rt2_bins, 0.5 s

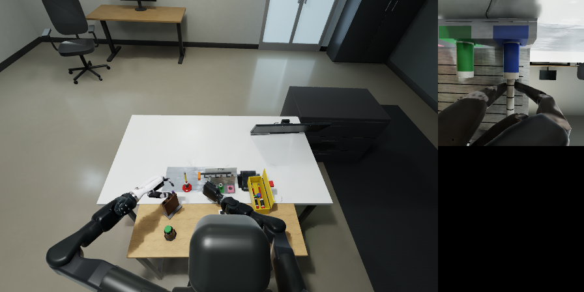R 594 81 77, 95 2 -33, -2 100 -2, 9, tips 5 103 174, 7 134 189, -8 97 125, -27 96 127, -46 98 126. L 429 251 287, -7 -89 -45, 89 -26 37, 30, tips 37 97 157, 40 150 167, 39 104 106, 57 107 99, 74 111 95. Camera -47 37 1144, 66 0 -75, 3 -100 3

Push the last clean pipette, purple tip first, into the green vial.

0 118 126 129 128 130 129 174 128 125 130 127 135 130 128 128 128 128 128 128 128 128 128 153 149 91 84 174 152 160 128 128 128 128 128 128 128 128 128 128 128 128 128 128 128
